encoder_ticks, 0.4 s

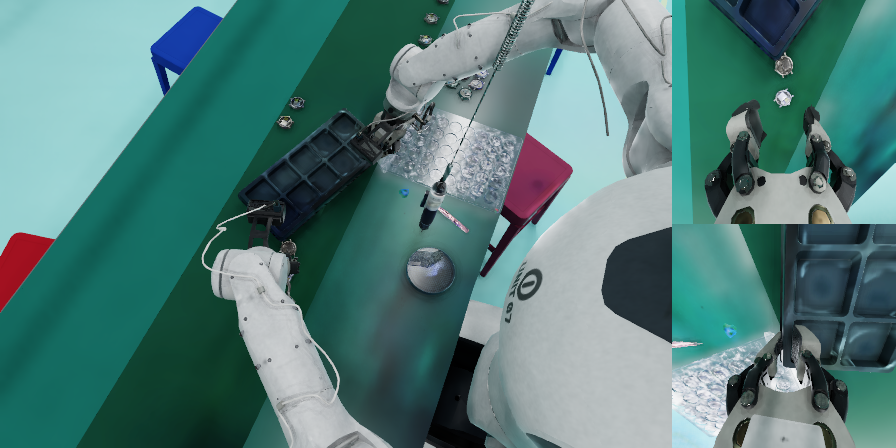R joints -6 -24 -27 -77 -44 -35 12, 412 -377 59, 20 33 -92, 93 -35 8, 12. L joints 39 -86 -41 -62 57 -32 -66, 485 -26 113, 14 -38 -91, -94 -34 0, 55. Camera 258 186 962, 16 -37 -92, -91 -41 0
1983,1770,1742,1167,1542,1649,2183,12,2489,1065,1577,1340,2697,1682,1302,55

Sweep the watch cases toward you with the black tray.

1967,1779,1755,1228,1638,1698,2214,0,2489,1065,1577,1340,2697,1682,1302,55
